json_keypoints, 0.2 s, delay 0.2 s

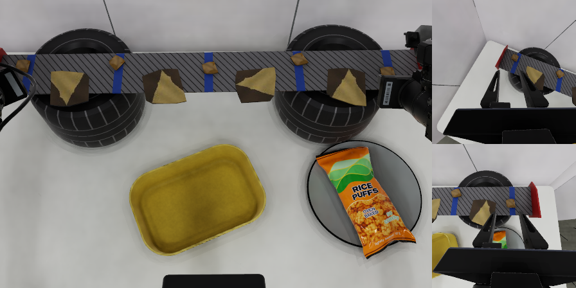R 428 -304 215, 76 1 -65, 1 -100 0, 49. L 388 365 262, 75 31 -58, 42 -90 6, 43. Camera 5 -2 851, 42 1 -91, 1 -100 0
{"right": {"points": [336.9, -305.2, 293.3, 428.0, -269.7, 215.4, 428.5, -339.1, 215.3]}, "left": {"points": [298.6, 327.6, 331.9, 401.9, 336.6, 263.6, 375.0, 393.9, 260.1]}}

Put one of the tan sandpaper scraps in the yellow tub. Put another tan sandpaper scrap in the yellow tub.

{"right": {"points": [336.9, -306.4, 296.8, 427.9, -272.1, 219.0, 428.4, -338.8, 218.9]}, "left": {"points": [359.8, 314.6, 297.8, 455.9, 331.4, 221.0, 425.2, 386.7, 220.8]}}
